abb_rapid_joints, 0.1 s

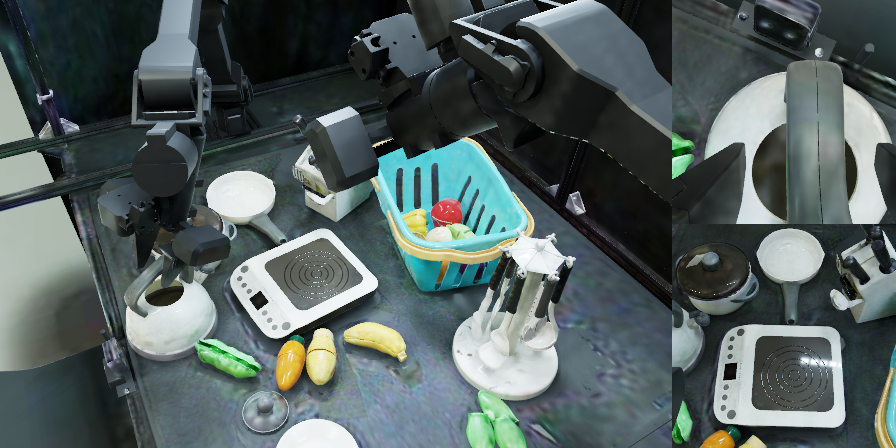R joints 1 74 85 -53 0 -1, -36 -111 340, -8 74 -67, 99 11 0, 86. L joints -19 121 106 -56 17 40, -254 50 118, -40 -14 -91, -37 93 2, 47. Camera -300 -525 672, 35 65 -67, 88 -48 0
T_ROB_R: MoveAbsJ [0.7,74.0,84.8,-52.7,-0.3,-0.7], vmax, fine, tool0;
T_ROB_R: g_MoveTo 86.0;
T_ROB_L: MoveAbsJ [-19.5,121.5,105.8,-56.0,17.5,39.9], vmax, fine, tool0;
T_ROB_L: g_MoveTo 47.2;

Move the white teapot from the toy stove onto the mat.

T_ROB_L: MoveAbsJ [-18.9,120.4,107.4,-58.8,17.6,40.4], vmax, fine, tool0;
T_ROB_L: g_MoveTo 48.3;
